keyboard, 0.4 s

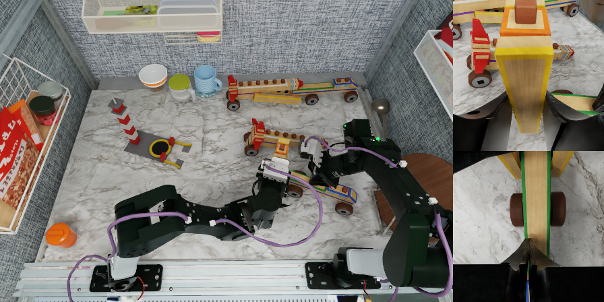R 240 753 366, -61 77 18, 35 6 93, 0. L 137 710 392, 34 4 94, 94 -6 -34, 32. Camera 859, -2 84 54, 100 2 0

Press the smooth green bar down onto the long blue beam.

R> r1 L> x32
